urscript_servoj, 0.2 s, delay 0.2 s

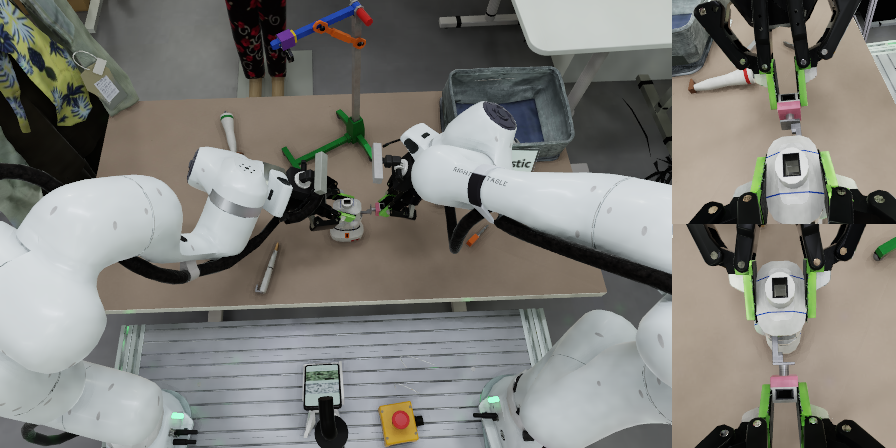R joints 48 -18 -18 -147 32 140 -82, 388 -124 121, -1 50 -86, 100 -1 -1, 22. L joints -13 0 -23 -136 -90 138 129, 388 -46 121, -1 -86 -51, -100 1 0, 41. Camera -140 -8 1093, 45 -1 -89, -4 -100 -1
servoj([0.8427, -0.3169, -0.3184, -2.5660, 0.5583, 2.4418, -1.4289]) # right
rq_move(193) # right
servoj([-0.2215, -0.0019, -0.3950, -2.3724, -1.5778, 2.4017, 2.2461]) # left
rq_move(135) # left

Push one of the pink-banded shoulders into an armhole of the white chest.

servoj([0.8576, -0.3030, -0.3101, -2.5543, 0.5685, 2.4521, -1.4155]) # right
rq_move(255) # right
rq_move(252) # left
